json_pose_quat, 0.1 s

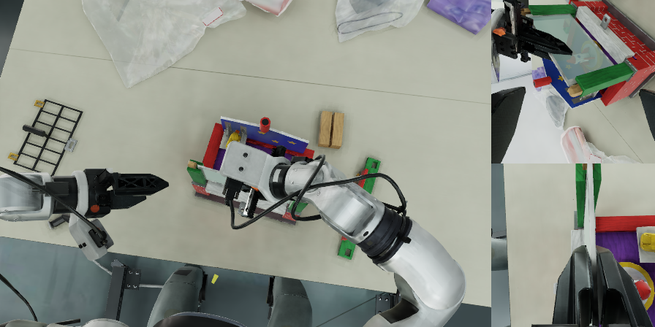R 277 28 170, 7 70 -71, 99 -11 -1, 3. L 226 141 224, 27 -79 -54, -17 52 -84, 82. Camera 141 -16 837, 24 4 -97, 17 -98 0
{"right": {"position": [0.277, 0.028, 0.170], "rotation": [0.257, -0.691, -0.614, -0.283], "gripper": 0.003}, "left": {"position": [0.226, 0.141, 0.224], "rotation": [0.078, -0.141, 0.868, -0.471], "gripper": 0.082}}

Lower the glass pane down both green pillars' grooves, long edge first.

{"right": {"position": [0.277, 0.028, 0.162], "rotation": [0.253, -0.692, -0.616, -0.279], "gripper": 0.000}, "left": {"rotation": [0.079, -0.141, 0.868, -0.470], "gripper": 0.083}}
